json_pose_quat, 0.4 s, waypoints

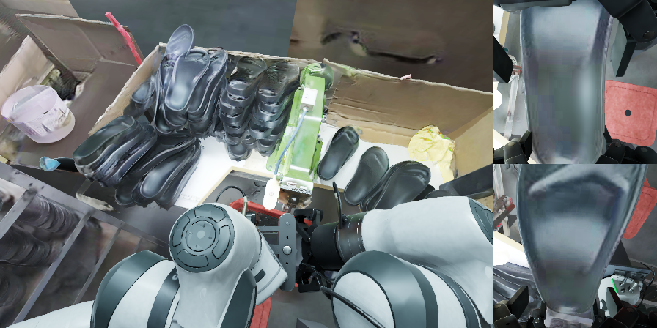R 242 -54 349, -7 48 -87, -99 -16 0, 89. L 234 10 310, 8 -18 -98, -99 -11 -6, 74. Camera 175 19 923, 40 7 -91, 18 -98 0
{"right": {"position": [0.242, -0.054, 0.349], "rotation": [0.165, -0.737, 0.628, 0.190], "gripper": 0.089}, "left": {"position": [0.234, 0.010, 0.310], "rotation": [0.039, 0.738, -0.667, 0.091], "gripper": 0.074}}

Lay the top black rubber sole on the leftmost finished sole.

{"right": {"position": [0.242, -0.048, 0.348], "rotation": [0.170, -0.729, 0.634, 0.193]}, "left": {"position": [0.237, 0.002, 0.305], "rotation": [0.045, 0.749, -0.656, 0.087], "gripper": 0.033}}
